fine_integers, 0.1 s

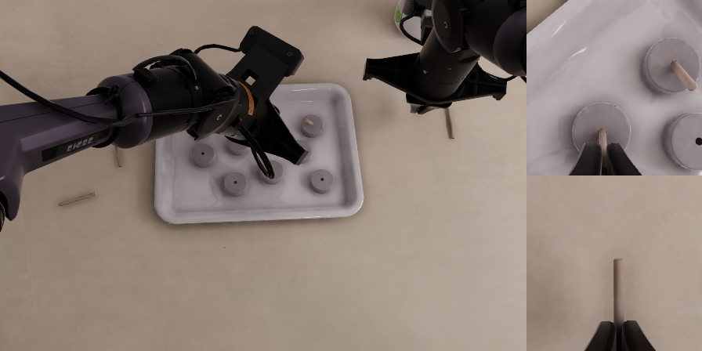R 428 -203 40, 15 -3 -99, -13 -99 1, 2. L 383 -4 45, 38 -30 -88, -62 -78 0, 5. Camera 6 -1 696, 42 -1 -91, 4 -100 3
42769,-20281,4022,31076,-2011,2406,244,38251,-381,4516,27345,-9498,7029,493

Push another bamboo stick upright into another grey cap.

41957,-16606,6413,31406,537,4472,0,38124,-234,4868,27387,-9492,6851,1755
